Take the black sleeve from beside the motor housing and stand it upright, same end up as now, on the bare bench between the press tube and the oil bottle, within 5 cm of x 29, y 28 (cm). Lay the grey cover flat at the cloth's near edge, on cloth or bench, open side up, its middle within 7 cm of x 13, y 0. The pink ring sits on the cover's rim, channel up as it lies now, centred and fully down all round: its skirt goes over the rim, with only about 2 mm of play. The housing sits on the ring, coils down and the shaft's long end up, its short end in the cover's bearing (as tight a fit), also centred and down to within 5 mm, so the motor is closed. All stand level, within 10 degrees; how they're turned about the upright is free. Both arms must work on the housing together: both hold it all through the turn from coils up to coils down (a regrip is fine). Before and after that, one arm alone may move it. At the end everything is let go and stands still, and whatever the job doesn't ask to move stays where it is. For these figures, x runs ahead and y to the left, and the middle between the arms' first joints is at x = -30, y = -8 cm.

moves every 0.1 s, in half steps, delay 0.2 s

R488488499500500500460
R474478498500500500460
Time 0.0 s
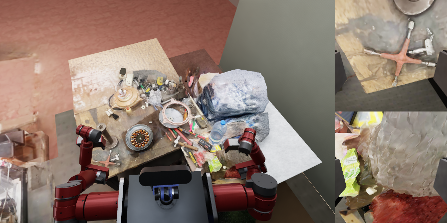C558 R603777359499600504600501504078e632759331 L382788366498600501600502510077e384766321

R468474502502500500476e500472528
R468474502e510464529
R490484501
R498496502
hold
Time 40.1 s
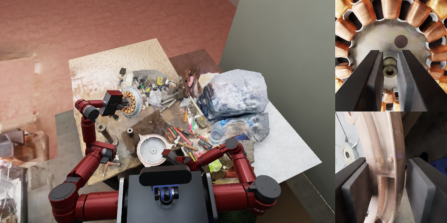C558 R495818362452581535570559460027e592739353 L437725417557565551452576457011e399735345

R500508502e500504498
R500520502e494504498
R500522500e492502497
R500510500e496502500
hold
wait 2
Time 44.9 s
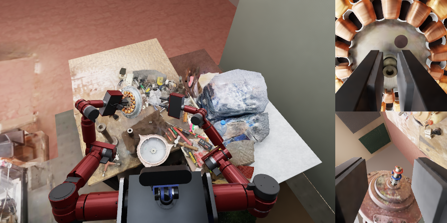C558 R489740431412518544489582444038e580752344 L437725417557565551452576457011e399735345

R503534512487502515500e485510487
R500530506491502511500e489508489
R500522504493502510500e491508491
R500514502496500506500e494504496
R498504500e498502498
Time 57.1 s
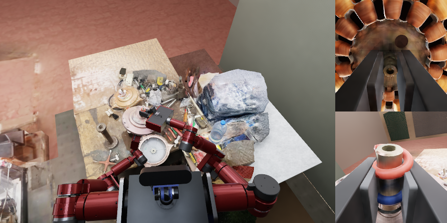C558 R464701385410511542543529585015e569745342 L461723379523405521512524596011e407776310

R493492480508500495500 L501496484506500494490
R493494482506498494500 L501496486506498494490
R493494484506498494500 L503496488504498494490
R495494486506500494500 L503496488504500494490
R495494486506500494500 L501496488504500496490
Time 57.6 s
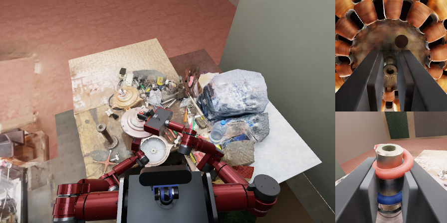C558 R463700379410514542544522587015e567743343 L460723375517403516513518597011e410775311

R497494488504498496500e488498495 L501496490504498496490
R497496490504498496500e488500493 L503498492
R497496490504500496500 L503498492502500498490
R497498490 L501498492504500496490
R497498492504498496500 L502498494
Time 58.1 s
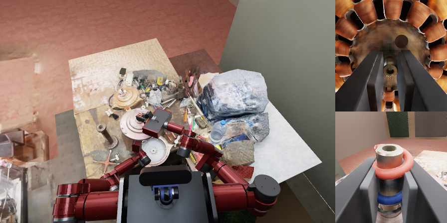C558 R462699376411516542544517588015e565742342 L460722373513402513513514598011e412774311

R498498494 L502498494
R498498494502500498500 L500498494502500498490
R498498494504500496500 L502500494
R498498496 L502498496502500498490
R498498496 L500498496
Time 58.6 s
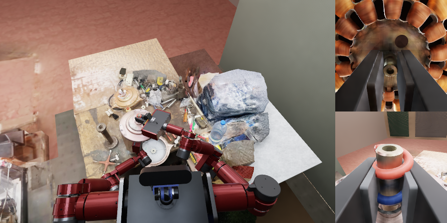C558 R461698374411517542544514589015e564741342 L460721371511401510513512598011e413774312

R498498496 L502498496
R498500496502500498500 L502500494502500498490
R498500496 L502500496
hold
R500498498502500498500 L502498496
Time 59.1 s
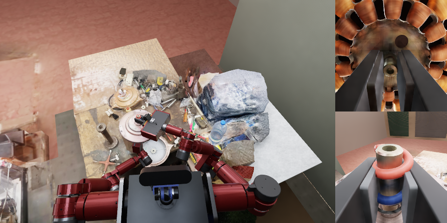C558 R460698373411517542544512589015e564740343 L460721370509401509513510599011e414773312

R500498496 L502498496
R498500496 L502500496502500498490
R498500496502500498500 L502500496
R498498496 L502498496
R498500496502500498500 L500500496502500498490
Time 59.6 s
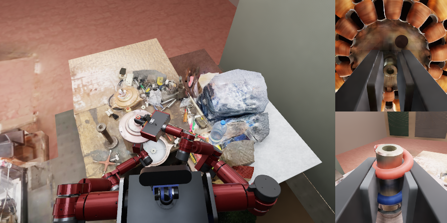C558 R460698372411518542544511589015e563739343 L460721370509401508513509599011e415773312

R498500496 L500500496
L502498498
hold
hold
hold
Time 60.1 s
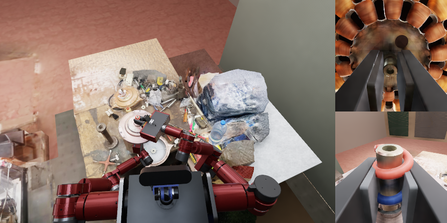C558 R460698371411518542544510589015e563738343 L460721369508401507513508599011e415773313

R502494502500500498490
R502488502
R502488502
R502492502
R502494502
R502494502
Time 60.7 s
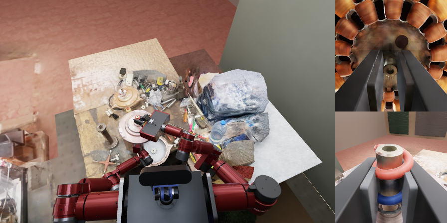C558 R460697371411520542544510589015e563737343 L460720369507401507513508599011e415773313

R502494502
R502494502
R502494500
R502494500
R502494502 L502502500500500500514
R502496502 L502502500500500500510
R500496502 L500502500498500500505
R500496500
R500496498
R500496498
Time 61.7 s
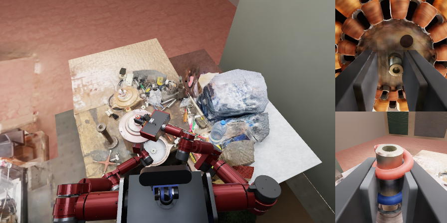C558 R460697372412520543545509589015e563737343 L460720369507400507513508599021e415773312

R500496498
R500496498
R500496498
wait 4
R500490502
R502480502
R502472502
R502466502
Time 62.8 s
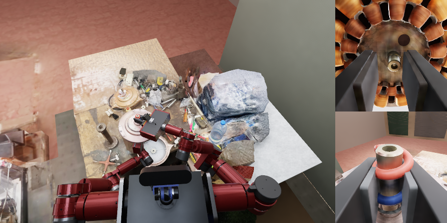C558 R460694372412519543545509589015e562736343 L460720369507401507513508599021e415773312

R500478498
R496494494
hold
hold
L496500502e498500500
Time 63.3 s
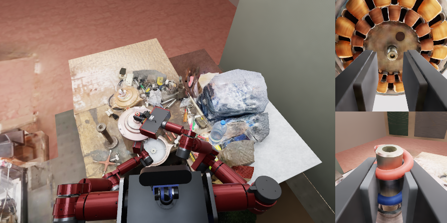C558 R461690372411519542545509589015e558734342 L460720369507401507513508599021e415773312

L486502507496500496500e496504496
L467504512491500489500e493508490
L451508517485500483500e487512483
L439514520481502477500e485514479
L428520523480504473500e484516475
L418530525476504468500e482518471
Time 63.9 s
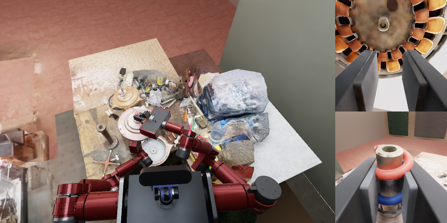C558 R461690372412519542545509589015e558734342 L449722373494402518515517597021e412776308

L410540526472506464500e476520464
L408552524471510460500e475522460
L408566522471512458500e475520458
L413578518469512456500e473520456
L421588515467514452500e473518454
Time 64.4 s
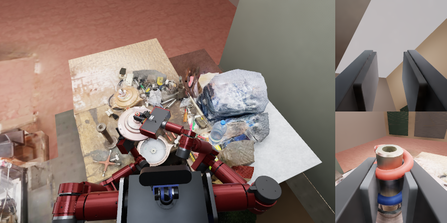C558 R461690372412519542545509589015e558734342 L422737381460422548535535587021e406781298

L433598510467516448500e473516452
L446606502467516448500e473514452
L460610495469518448500e471512452
L475608486471518448500e471510452
L489604479471518450500e473506454
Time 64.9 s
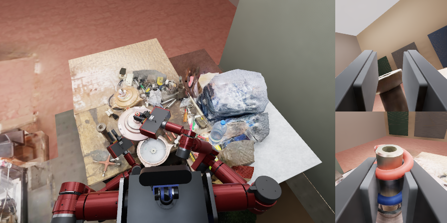C558 R461690372412519542545509589015e558734342 L407766383441468574566533567021e399785286

L502598474473518450500e473504456
L510590471475516452500e477502458
L518578467477514458500e480502463
L522564465478512463500e482500469
L524552468482510467500e486500473
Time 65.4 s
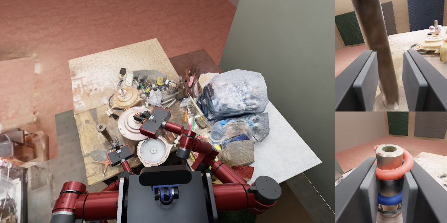C558 R461690372412519542545509589015e558734342 L409790375450514585586512549021e392786275

L522538473488508473500e489500479
L517526479491506481500e491500485
L509514487495502490500e497500492
L502504496e500500498
hold
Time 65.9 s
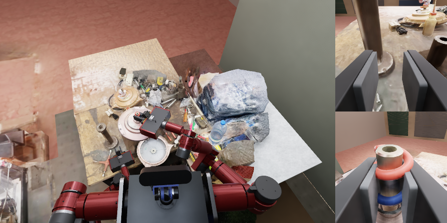C558 R461690372412519542545509589015e558734342 L414798370459530586590500543021e390786270

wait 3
R500502502e502502500
R498510502500502498490e504502502
R496520502500506496490e506500502
R494528504498510496490e506500502
R492536505498514496490e508500505
R491544507500516494490e510498507
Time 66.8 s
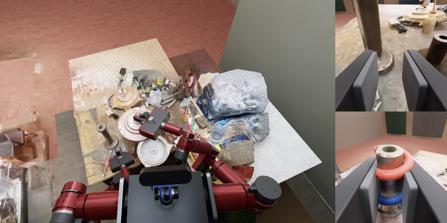C558 R459695372415522548550509586015e559734342 L414798370459531586590500544021e390786270

R493554510501516492490e510498507
R493560510501518492490e510500505
R495566510502520494490e512500505
R497572510504520496490e514502507
R499578512504520496490e512502507
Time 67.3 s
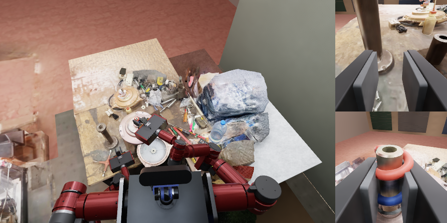C558 R457711375426525562565505576015e562734344 L414798370459531586590500544021e390786270

R501584510506518496490e512502505
R505588508508518497490e512504505
R507592509508516499490e512506505
R512594507508512501490e514508505
R516598507508510499490e514508505
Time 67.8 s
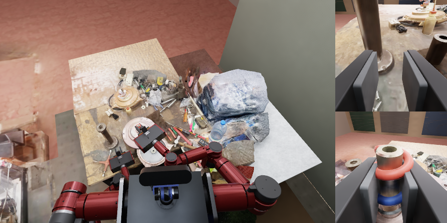C558 R458732376436523574576501565015e565735345 L414798370459531586590500544021e390786270

R520598505508506499490e514510505
R524598502508504501490e514512503
R526596500506502500490e512512503
R528592500e512510503
R530588500502500500490e512510503
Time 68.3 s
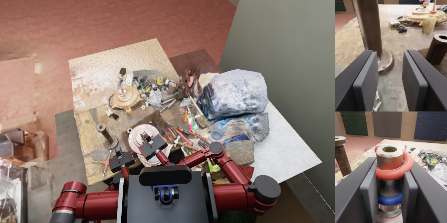C558 R463761376440517578579499561015e568738346 L414798370459531586590500544021e390786270

R530580498e510512501
R530572496502498500490e510510501
R528562496e510508503
R524548500500498498490e508506503
R516534499e508504503
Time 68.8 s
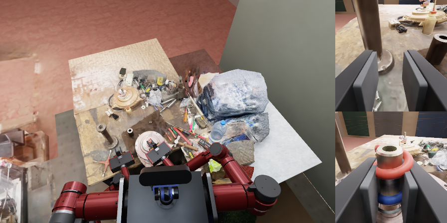C558 R471781375438516577578499563015e570740346 L414798370459531586590500544021e390786270

R512518501e504502500
R506506502e504500502
hold
hold
hold
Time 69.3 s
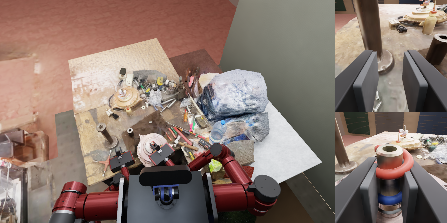C558 R473785375438517577578498563015e570741346 L414798370459531586590500544021e390786270

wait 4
R498524500498498500490e488496497
R496564502496500498490e465492488
R498562506e459492483
R496522502e480496493
hold
hold
hold
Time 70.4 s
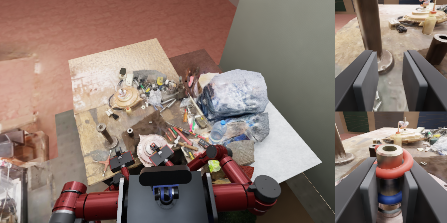C558 R472795375438518576578499563015e566741344 L414798370459531586590500544021e390786270

hold
R500502500
R500504502
R500504500502500500490e518530493
R500504500e527538492
R504510502
R502506500
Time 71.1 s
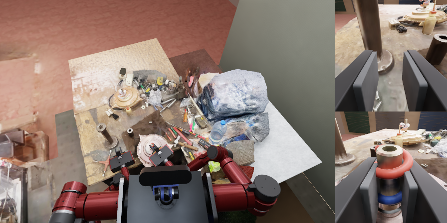C558 R472796376438517576577498563015e568744343 L414798370459531586590500544021e390786270

R500504500e519526491
R500506500e523532487
R506508502
R502506500
R500506500
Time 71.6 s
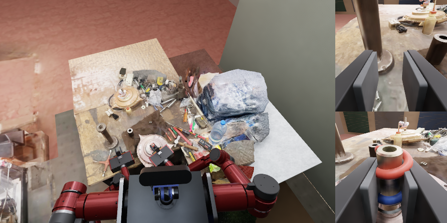C558 R472797376438518577578498563015e572750341 L414798370459531586590500544021e390786270

R500504498e515524487
R500504498e519528485
R504508502
R500506500
R500504500
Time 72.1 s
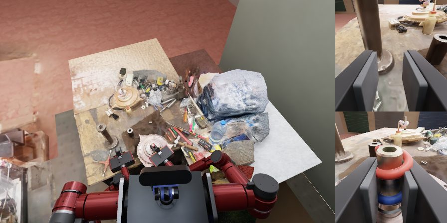C558 R472798376438518577578498563015e574753339 L414798370459531586590500544021e390786270

R500504498
R500504498e511518489
R498506498e511520487
R502508500
R500504500
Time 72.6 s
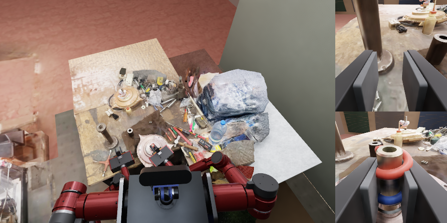C558 R472799376438517577578498563015e575755338 L414798370459531586590500544021e390786270

R500500500
hold
hold
hold
R500500500500500500526 L500500500500500500540
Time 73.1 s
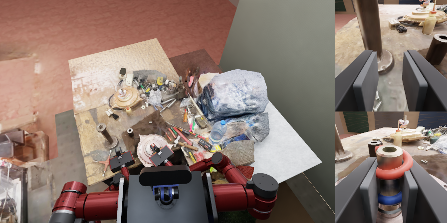C558 R472799376438517577578498563015e575755337 L414798370459531586590500544021e390786270

R500500500500500500526 L500500500500500500540
R500502500500500500516 L500500500500500500527
L500500500500500500507e509500487
Le509500487
hold
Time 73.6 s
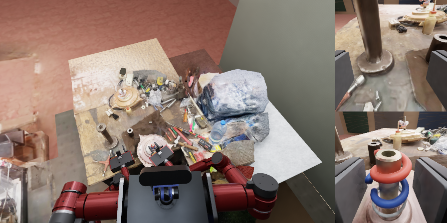C558 R472798376438517577578498563040e575755338 L414798370459531586590500543065e390786270

hold
hold
R500490496e500494506
R505462488500500502500e501476522
R511436481e502456536
R517428479e501446542
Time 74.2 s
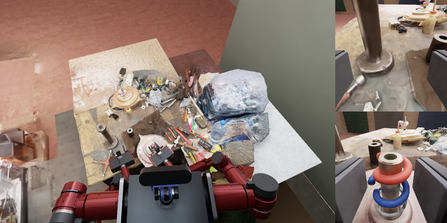C558 R473795375438517577578499563040e575753340 L414798370459531586590500544065e391786268

R521438479e502448536
R517462485500498498500e502464524
R506486494e501484510
hold
hold
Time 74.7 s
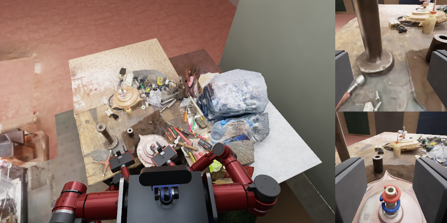C558 R477782370438517576577498563040e575743347 L414798370459531586590500544065e392786270

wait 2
L499502512498498500500e507502512
L495508546492492501500e531502544
L492510586484484501500e563498584
L501506610474480492500e587486614
L525500616469482482500e600468629
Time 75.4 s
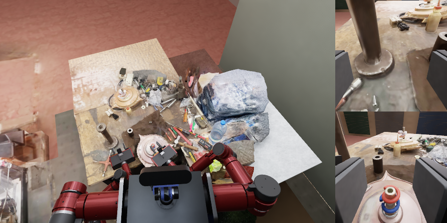C558 R477782370438517576577498563040e575743347 L413802382452540578586506550065e401783282

L553492604468488474500e600450627
L581484583468498468500e591438610
L586476560476504470500e573440583
L562478534485504481500e545458549
L525488514495502492500e519482519
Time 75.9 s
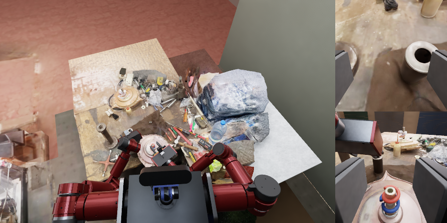C558 R477782370438517576577498563040e575743347 L428801403461569560585502553065e419775305

L504494504
hold
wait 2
L497516510e496500502
L488554527e488500507
L480582535e481500511
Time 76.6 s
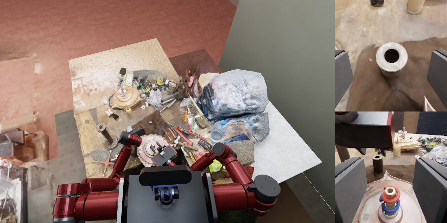C558 R477782370438517576577498563040e575743347 L431801405464572559585500552065e423771310

L480570525e485500509
L490530507e494500504
L496504500
hold
hold
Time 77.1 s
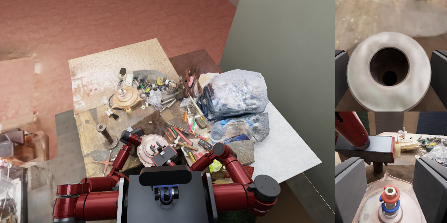C558 R477782370438517576577498563040e575743347 L428814410464572559585500552065e421771311

hold
L500500500500500500460
L500500500500500500460
L500500500500500500460
L500500500500500500460
L500500500500500500460
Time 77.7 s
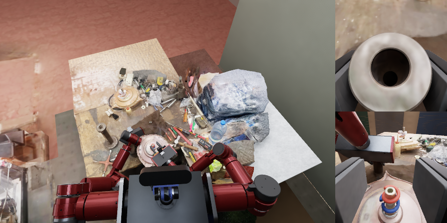C558 R477782370438517576577498563040e575743347 L428814410464572559585500552041e421771312

L500500500500500500460
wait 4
L477486519500494500490e497490518
L435458548500484500490e487470549
L430446554502484500490e485464553
L468466530502494500490e492482526
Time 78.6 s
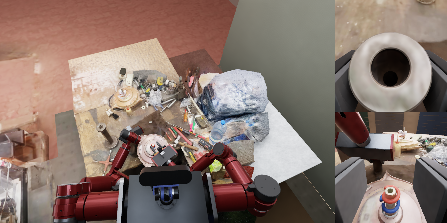C558 R477782370438517576577498563040e575743347 L421810415460573556582500557041e420769314

L493492508
hold
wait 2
L493504508502498502490e500496506
L477516521502494502490e493486518
L460528531500490502490e486476531
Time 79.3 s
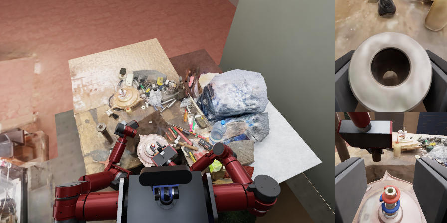C558 R477782370438517576577498563040e575743347 L416807419458572555580500560041e418765321

L454534535500490500490e484470537
L458528529500490498490e484472533
L471518516500492500490e490478523
L487504509e497490510
hold
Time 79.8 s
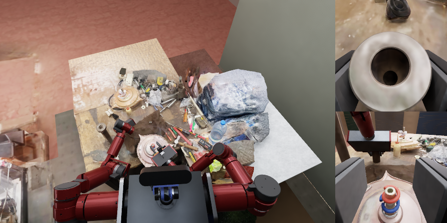C558 R477782370438517576577498563040e575743347 L406815426454572552575500567041e415760327

hold
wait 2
L502498498500500500525
L502498498500500500525
L504482496500500500519
L509466491
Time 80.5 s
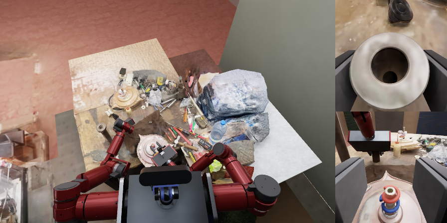C558 R477782370438517576577498563040e575743347 L406814426453572552574500567065e415759327

L513452487
L515442485
L515452487
L511464491
L506482496e492500503
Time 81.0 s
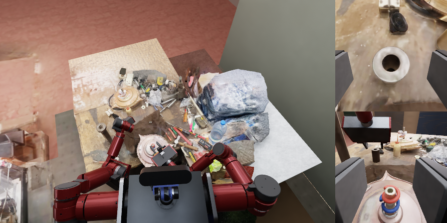C558 R477782370438517576577498563040e575743347 L409801423453572552574500567065e417760326

L502498498e490500503
hold
hold
hold
hold
